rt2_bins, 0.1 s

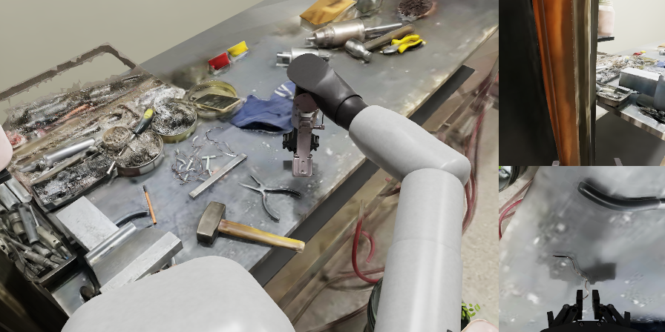R 563 -443 36, 19 -11 -98, 52 85 0, 12. L 250 436 131, 89 -35 -28, -37 -93 1, 71. Camera -43 -10 795, 61 -29 -74, -44 -90 -1

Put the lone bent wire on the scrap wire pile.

0 128 128 126 128 128 128 213 128 128 128 128 128 128 0
